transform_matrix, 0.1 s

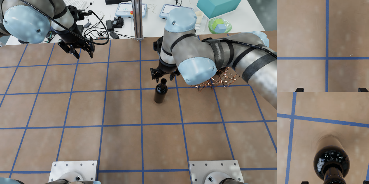R 482 -117 251, 0 0 -100, 14 -99 0, 64. L 578 251 326, 0 0 -100, 1 -100 0, 63. Camera 176 -16 792, 41 4 -91, -1 -100 -5
right matrix: 0.990 0.144 0.001 0.482 0.144 -0.990 0.004 -0.117 0.002 -0.004 -1.000 0.251; gripper: 0.064
left matrix: 1.000 0.006 -0.002 0.578 0.006 -1.000 -0.004 0.251 -0.002 0.004 -1.000 0.326; gripper: 0.063

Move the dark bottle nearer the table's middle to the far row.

right matrix: 0.990 0.144 -0.002 0.482 0.144 -0.990 0.003 -0.117 -0.001 -0.003 -1.000 0.236
left matrix: 1.000 0.006 -0.002 0.578 0.006 -1.000 -0.005 0.251 -0.002 0.005 -1.000 0.326
